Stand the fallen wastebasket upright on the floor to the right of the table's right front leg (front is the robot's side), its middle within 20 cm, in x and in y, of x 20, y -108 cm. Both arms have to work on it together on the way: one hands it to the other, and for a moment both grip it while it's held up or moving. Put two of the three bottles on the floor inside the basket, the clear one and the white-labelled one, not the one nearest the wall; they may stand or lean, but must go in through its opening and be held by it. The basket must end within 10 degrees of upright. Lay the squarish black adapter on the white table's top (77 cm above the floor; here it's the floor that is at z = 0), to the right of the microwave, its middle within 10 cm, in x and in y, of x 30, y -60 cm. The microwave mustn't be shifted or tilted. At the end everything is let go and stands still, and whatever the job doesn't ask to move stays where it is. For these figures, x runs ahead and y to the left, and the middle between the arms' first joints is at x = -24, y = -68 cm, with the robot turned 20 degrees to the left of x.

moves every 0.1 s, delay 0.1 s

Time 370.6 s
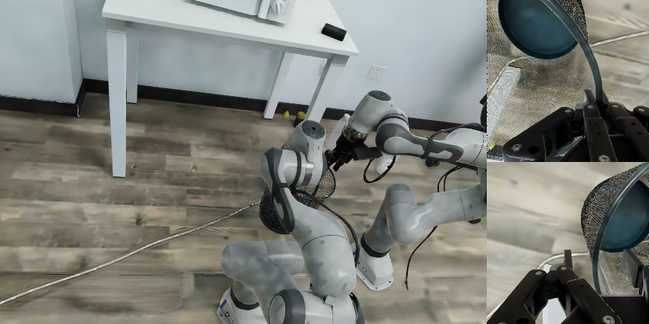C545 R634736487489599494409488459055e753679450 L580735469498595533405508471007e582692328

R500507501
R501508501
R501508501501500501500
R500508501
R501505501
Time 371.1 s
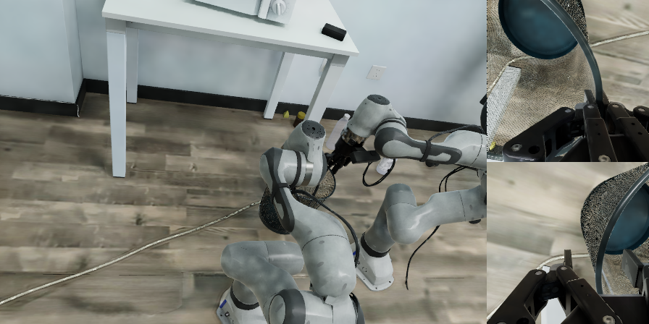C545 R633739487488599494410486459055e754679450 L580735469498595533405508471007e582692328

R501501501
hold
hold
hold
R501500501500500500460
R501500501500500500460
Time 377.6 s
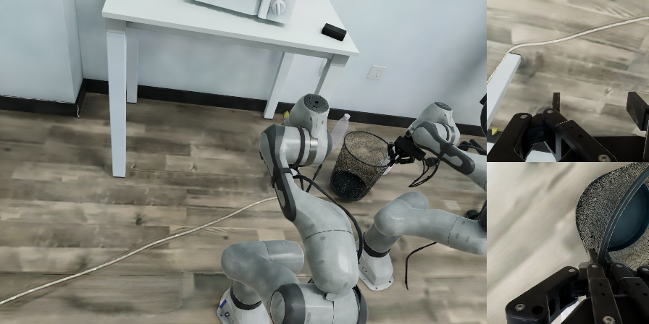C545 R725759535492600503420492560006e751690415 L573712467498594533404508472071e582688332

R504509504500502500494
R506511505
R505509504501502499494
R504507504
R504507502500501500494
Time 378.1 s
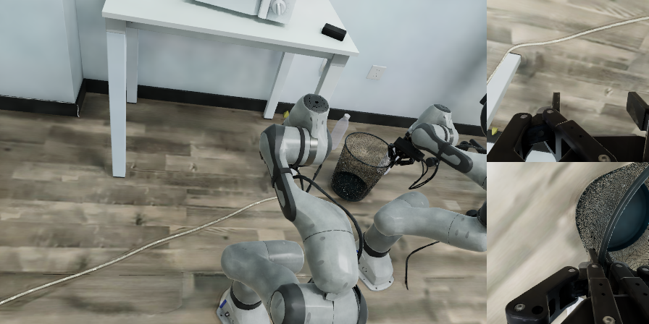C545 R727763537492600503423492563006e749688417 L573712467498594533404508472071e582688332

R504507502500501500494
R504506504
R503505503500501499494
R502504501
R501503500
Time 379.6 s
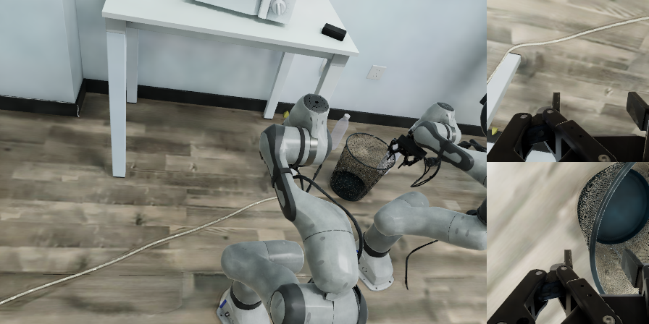C545 R731758541493600505424491565059e749686418 L573712467498594533404508472071e582688332

R530481526503500500500
R526489525502500500500
R524494524502500500500
R525495526503500500500
R523496527e497488522
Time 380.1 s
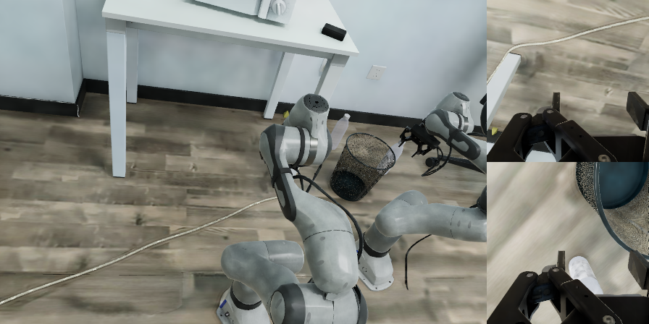C545 R746750553493599511425487565067e750683426 L573712467498594533404508472070e582688332

R521498528502500499500e496487525
R519499530
R516502531500500499500
R516505532499500498500
R514506533499500497500
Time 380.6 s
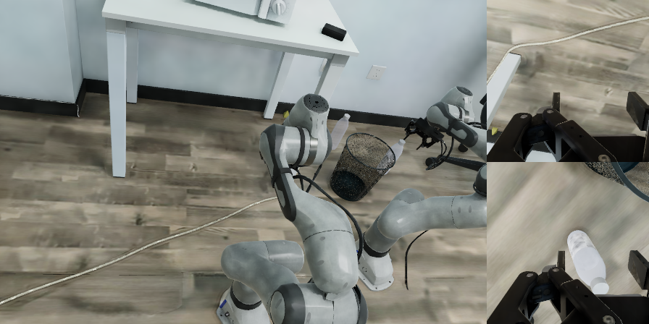C545 R756750568496599513425488565067e749677440 L573712467498594533404508472070e582688332

R513508532499500498500
R513509532499500498500
R512510532498500497500
R509511529497500497500e489495539
R507510524498500498500e492498533
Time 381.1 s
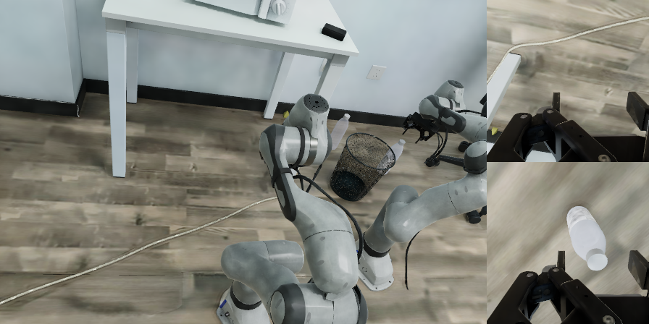C545 R763755585502599511424494565067e746673458 L573712467498594533404508472070e582688332

R507507519499501498500
R505504510
R504506508
R503507507499500500500
R503508508
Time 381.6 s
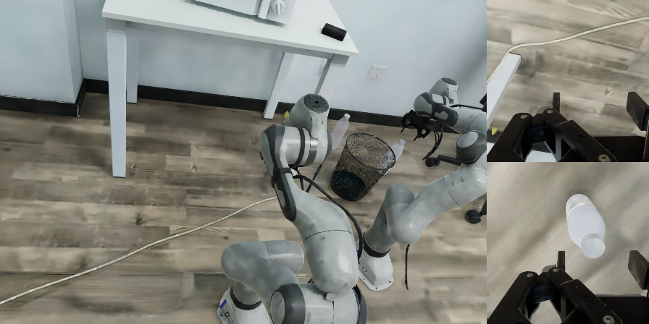C545 R765759592505599509425498566067e744673468 L573712467498594533404508472070e582688332

R501506507499500499500
R502505504
R501505504
R502505505
R502505505
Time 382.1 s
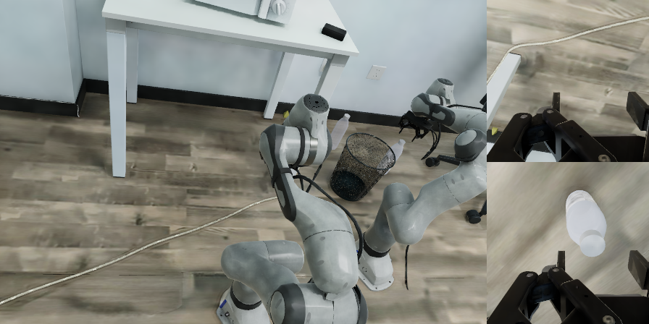C545 R766762595506600508425500566067e745675472 L573712467498594533404508472070e582688332

R501503503
hold
hold
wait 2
R500509499
R500516499
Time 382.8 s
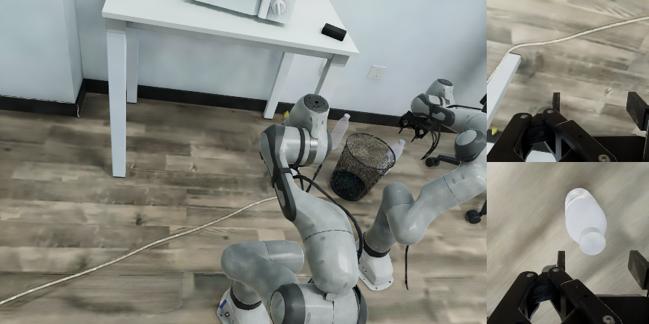C545 R767764595506600508425499566067e747676473 L573712467498594533404508472070e582688332

R500519500
R499510501
R500507501
R500508500
R500510500500500499500
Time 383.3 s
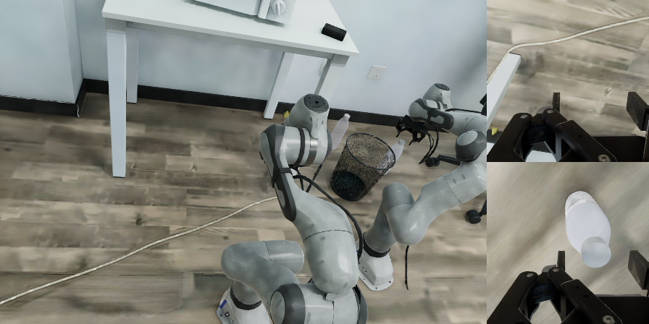C545 R766770595506600507425499566067e748677474 L573712467498594533404508472070e582688332

R500508501
R500507501
R500508500
R500508500
R500504501
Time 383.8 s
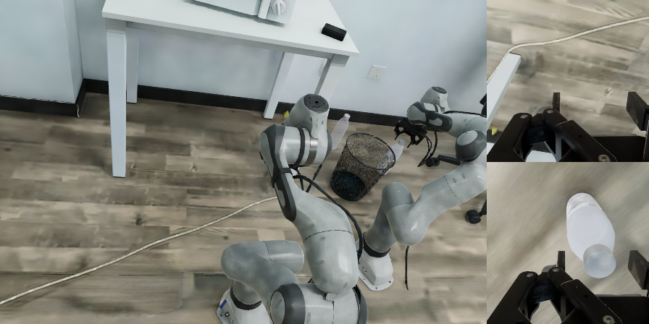C545 R766774595506600507425500566067e749678475 L573712467498594533404508472070e582688332

hold
hold
hold
hold
R500500500501500500460
R500500500501500500460
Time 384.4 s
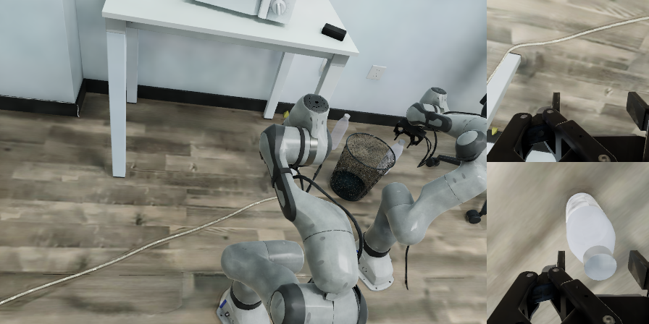C545 R766774595506600508425500566065e749678475 L573712467498594533404508472070e582688332

R500500499500500500460
R500499499500500499460
R500499500500500499460
R500500499500500500466
R499484500500500500470
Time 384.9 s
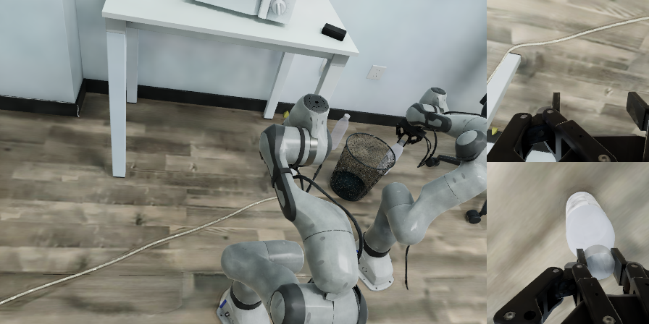C545 R766774595507599508425500566030e748677474 L573712467498594533404508472070e582688332

R499469499500500500471
R496450496500499500471
R493445494
R491444492
R489446490
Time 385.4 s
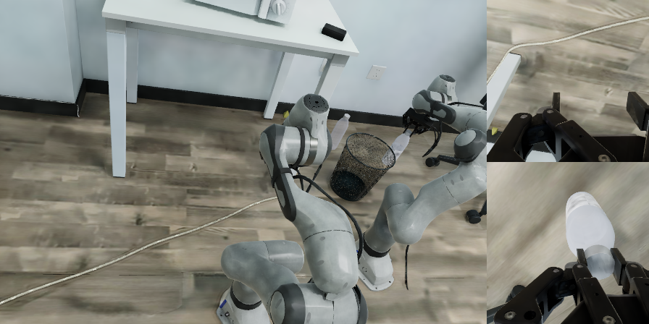C545 R765754594507599509424500565030e743673470 L573712467498594533404508472070e582688332

R486447488
R484447486
R481448484
R480449483
R478452482
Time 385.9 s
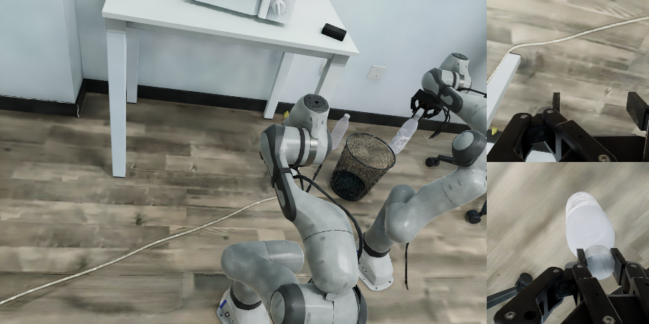C545 R757726588507599509424500565030e736668463 L573712467498594533404508472070e582688332

R476453482501499500490
R472455480
R470458478
R470471480
R472481482
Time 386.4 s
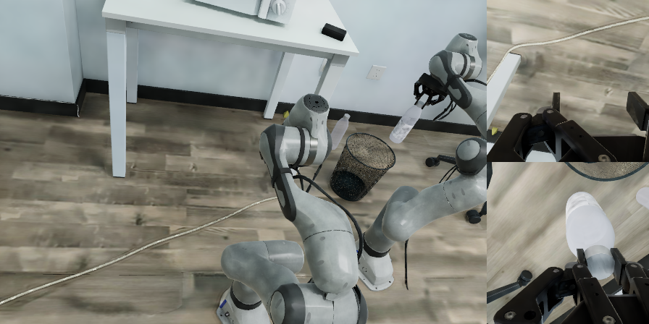C545 R742703578507599510424499564030e735667457 L573712467498594533404508472070e582688332

R473488484
R483492489
R481499490
R475505490
R465505486e498500488
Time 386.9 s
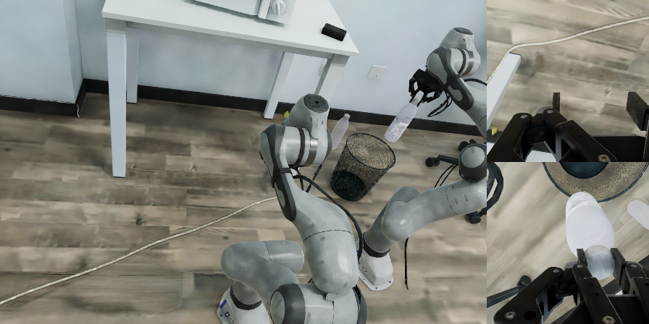C545 R730699572507599509424499565030e735668453 L573712467498594533404508472070e582688332

R480502491e496499492
R483511495500499501490
R479519497
R470525496
R482514498
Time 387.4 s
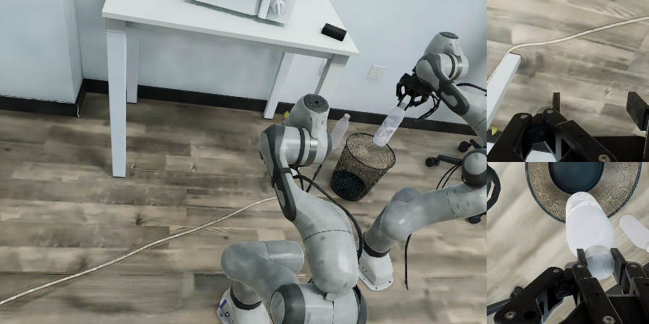C545 R717705568507599509423500564030e735668449 L573712467498594533404508472070e582688332

R492518499
R495527499
R490538499500500500490
R493524501
R496520501
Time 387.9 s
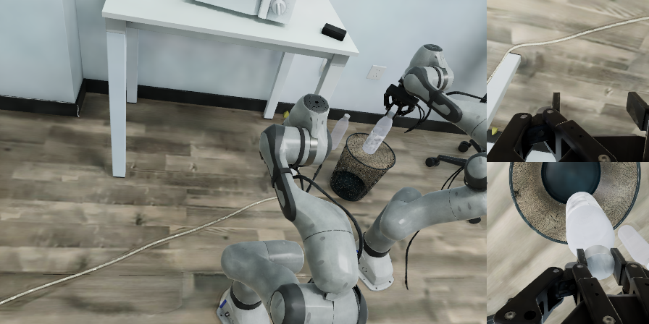C545 R711718567507599508423500564030e737669447 L573712467498594533404508472070e582688332

R497526500
R495539500
R497525501e498499497
R498521500e496499497
R499526500
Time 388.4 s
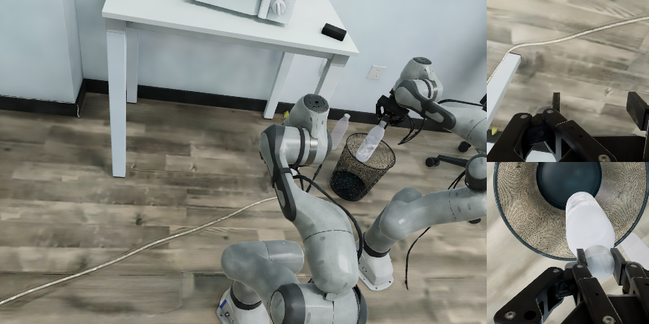C545 R709731567507599509423500564030e738669446 L573712467498594533404508472070e582688332

R496539500
R498525502
R499522501
R500527501
R499539501
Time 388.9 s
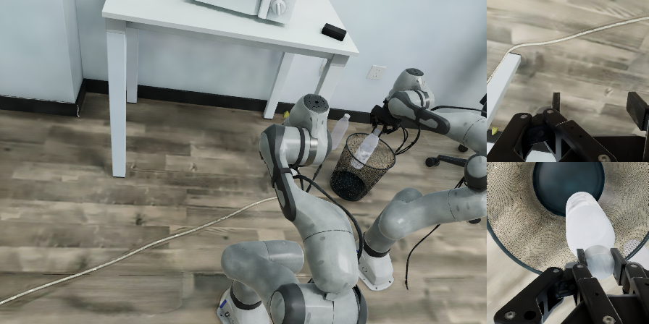C545 R708746566507599508423500564030e737669446 L573712467498594533404508472070e582688332

R499524502
R499521502
R500525502
R500532502
R499525502
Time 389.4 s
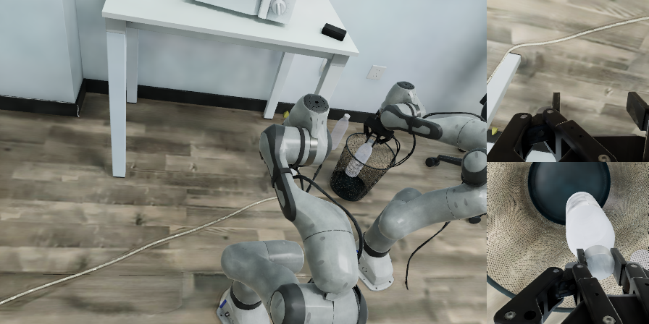C545 R708761566507599508423500564030e735668448 L573712467498594533404508472070e582688332

R499511501e493497505
R499510501e493497504
R500511501
R499512501
R500510501
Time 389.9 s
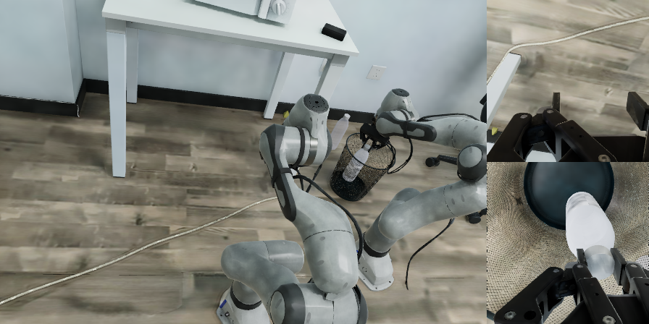C545 R708768566507599509423500564030e733667450 L573712467498594533404508472070e582688332

R500507501
R500508501
R499507502
R499508502
R500506502
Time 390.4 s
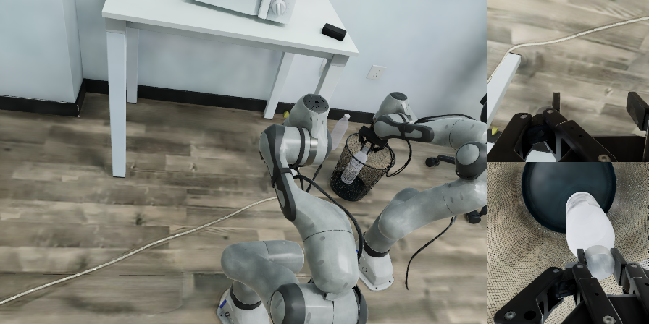C545 R708772566507599509423500564030e732666452 L573712467498594533404508472070e582688332

R500503501
hold
hold
hold
R500499501500500500537
R500499501499500500537
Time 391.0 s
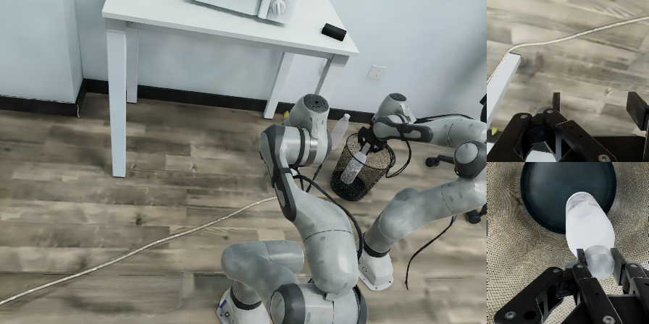C545 R708774566507599509423500564030e731666452 L573712467498594533404508472070e582688332

R500499501499500500537
R500500500499500500528
R500486501500500500518
R499472502500500500510
R498456510501500498500
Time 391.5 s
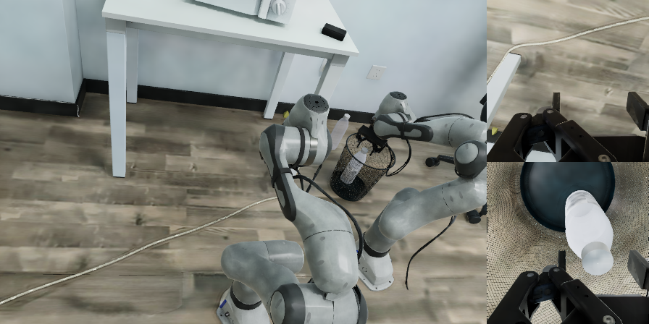C545 R707770567507599509423500564066e731666453 L573712467498594533404508472070e582688332

R498453518501501496500
R496466527501501495500
R494479530501502495500
R494487531501501495500
R494488532501501496500
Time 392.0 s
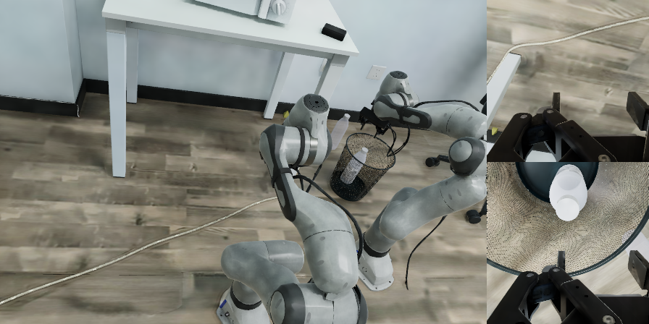C545 R706753579514598512424503565066e725664457 L573712467498594533404508472070e582688332

R493490533501501497500
R493493534501501497500
R492499535
R494504535500499501500
R495507536
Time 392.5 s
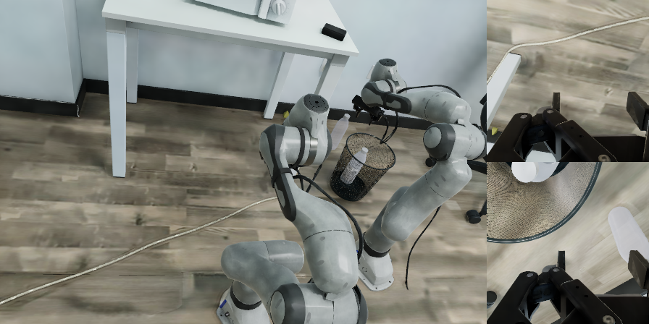C545 R702750596519597514425505566066e709663471 L573712467498594533404508472070e582688332

R495508535500499502500
R494509534500499502500
R496511535500498502500
R497511534499498503500
R496510531499499503500
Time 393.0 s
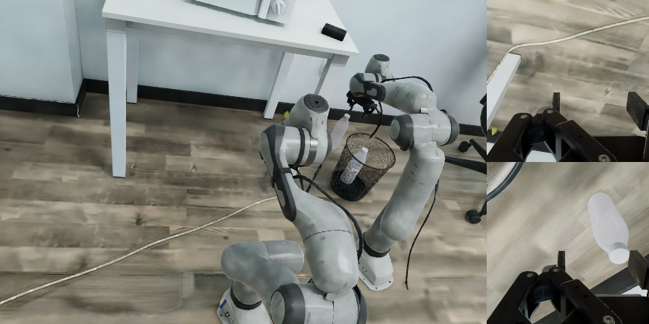C545 R700755614516598515423503564066e690668486 L573712467498594533404508472070e582688332

R497509525e490515526
R497507519500499502500e497511519
R498504510
R499505508
R497507508
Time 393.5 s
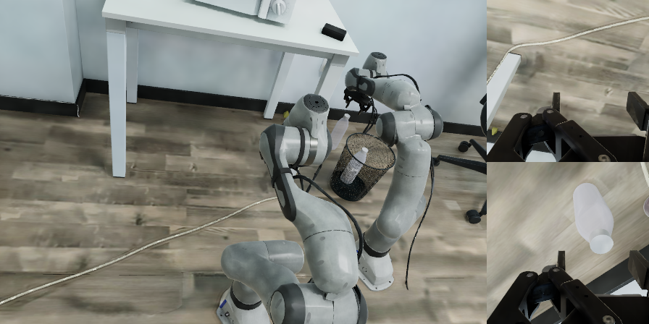C545 R699759625513598515422501563066e684675496 L573712467498594533404508472070e582688332

R499508509499500501500
R499507507
R499504505
R498504505
R499506506500499501500
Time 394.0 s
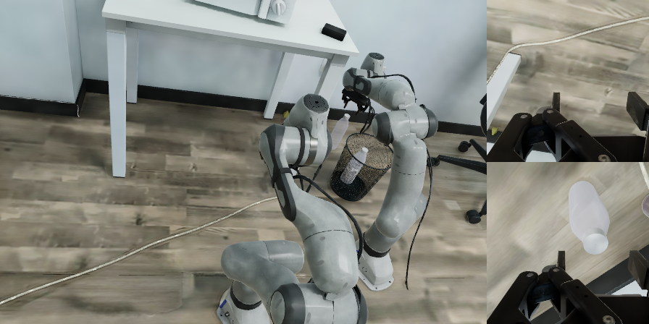C545 R699762628512598514422501563066e683677500 L573712467498594533404508472070e582688332

R499506506
R499503504
R499501502
hold
hold
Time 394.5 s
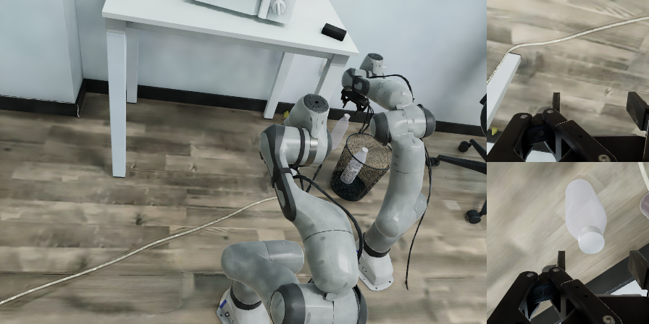C545 R698763630512598515422500562066e682679502 L573712467498594533404508472070e582688332

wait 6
R500509500
R500516499
R501518500500500500500
R501509500
R501505500
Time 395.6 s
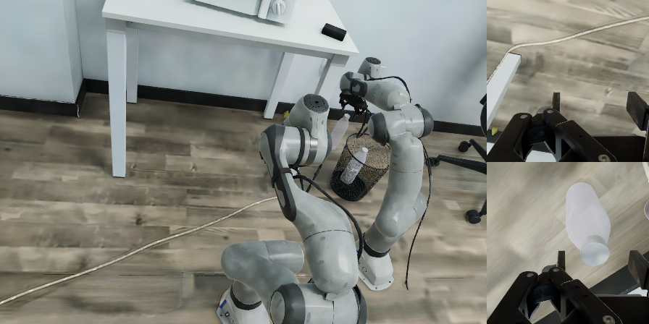C545 R699769629511598514422500562066e681680503 L573712467498594533404508472070e582688332

R500507500
R500510500
R500509500500500501500
R500507500
R501506500
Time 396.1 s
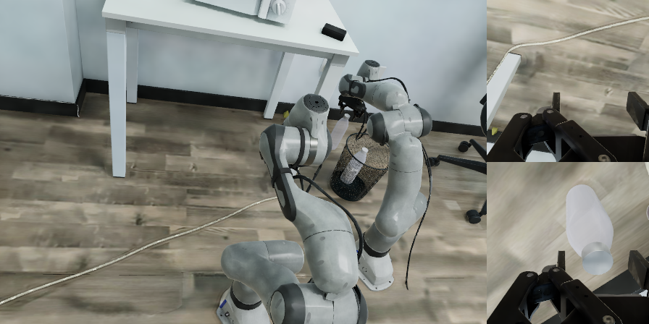C545 R699773629511599513422500563066e681681504 L573712467498594533404508472070e582688332

R500507500
R500504500
hold
hold
hold
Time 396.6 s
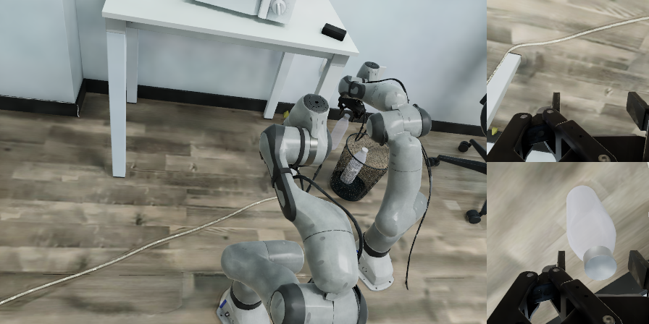C545 R699775629510599513422500563066e681681505 L573712467498594533404508472070e582688332

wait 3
R499500500500500500460
R500500500500500500460
R500500500500500500460
R500500500500500500460
R500499500500500500460
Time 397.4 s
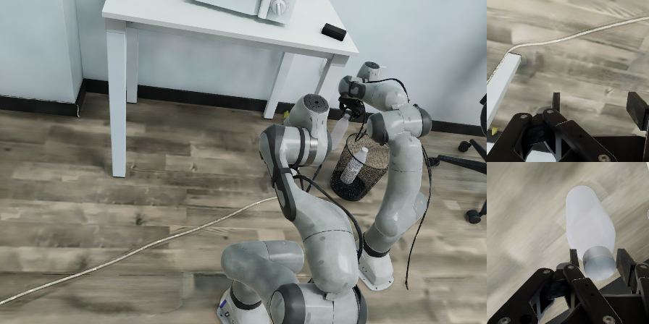C545 R699774629510599513422500562039e681681504 L573712467498594533404508472070e582688332

R500499500500500500466
R500484499500500500470
R500468497500500501471
R499450489499500503471
R500445484499500505490
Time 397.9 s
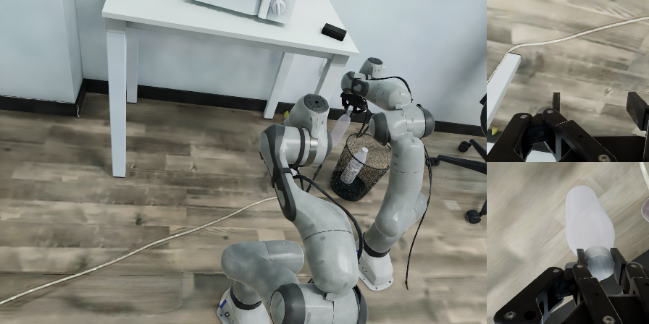C545 R698766629508599514422498562030e683679501 L573712467498594533404508472070e582688332

R500447478500500507490
R499449475500501508490
R499453470500500510490
R498453468500500511490
R499455466500500512490
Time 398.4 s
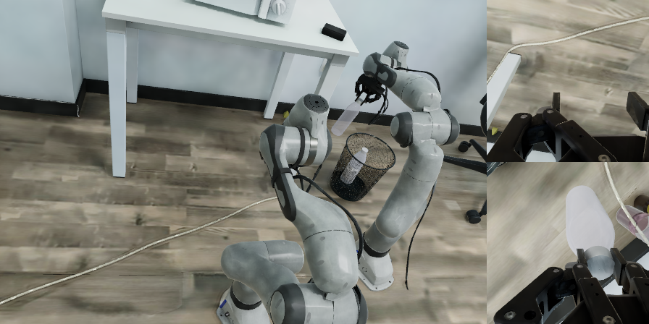C545 R698738617492599515423485562030e695668487 L573712467498594533404508472070e582688332

R499456465500500511490
R500458463500500510490
R500459461500500509490
R502460458500500507490
R503463457500500505490
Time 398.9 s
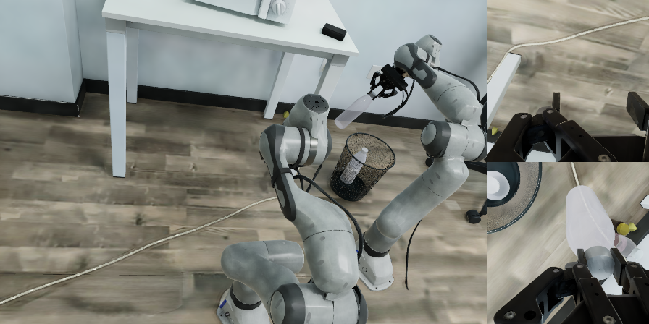C545 R698715598473595515428469562030e711663468 L573712467498594533404508472070e582688332

R503474461
R505483466500499499490
R505487469e509502473
R503490479e503501482
R506496476500500495490
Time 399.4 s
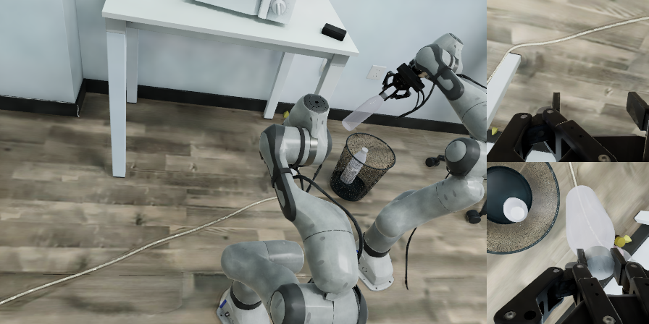C545 R699703579469594515428467561029e723664451 L573712467498594533404508472070e582688332

R506502471500499492490
R506501463500499491490
R506499474500500494490
R506507478500499492490
R506514475500499489490
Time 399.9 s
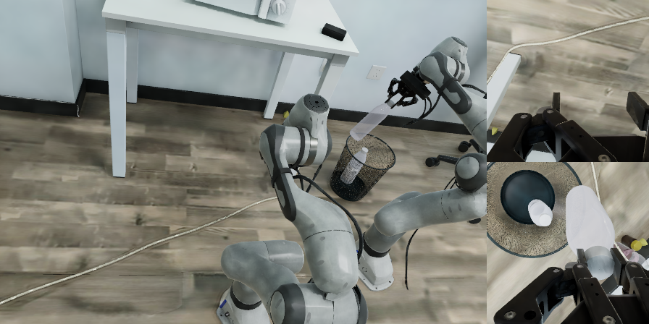C545 R702703565480597514423475559029e727666439 L573712467498594533404508472070e582688332

R507516466501499487490
R506508478501500492490
R504515487500500494490
R504525489500499493490
R504533483500499491490
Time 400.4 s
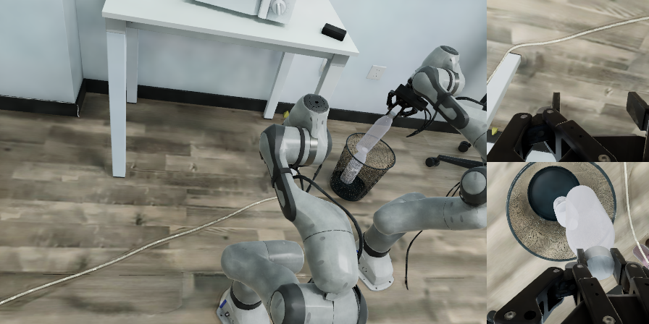C545 R704711554495599513419488557029e729670430 L573712467498594533404508472070e582688332

R504520487501500495490
R504520493501500497490
R504527495501500497490
R503537492501500495490
R502523494501501497490
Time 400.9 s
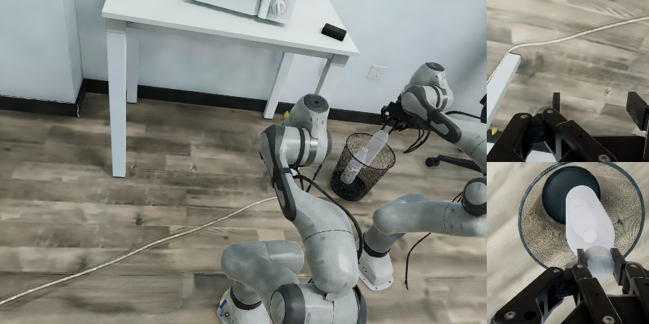C545 R705726549503599513417495556029e730672424 L573712467498594533404508472070e582688332

R502520497501501498490
R503526497501500498490
R503537496501500497490
R502524497e495501494
R503521499e493499497
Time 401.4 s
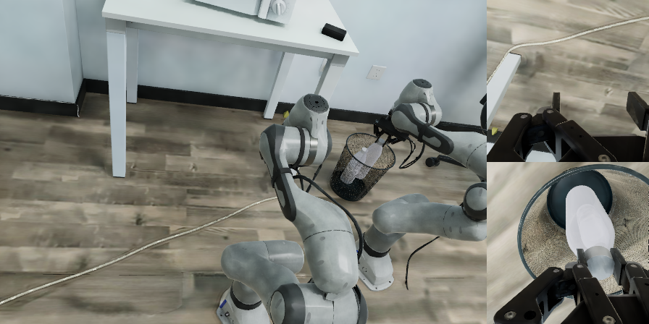C545 R705741546507599514417498556029e730674420 L573712467498594533404508472070e582688332

R503526499500500499490
R501537498
R501524501501500498490
R503522501
R503525501
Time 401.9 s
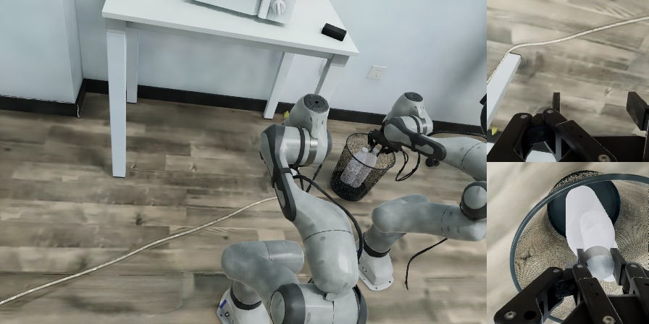C545 R705755545508599514417499556029e729674420 L573712467498594533404508472070e582688332

R502531501
R502524502
R502511501
R503509501
R502510501
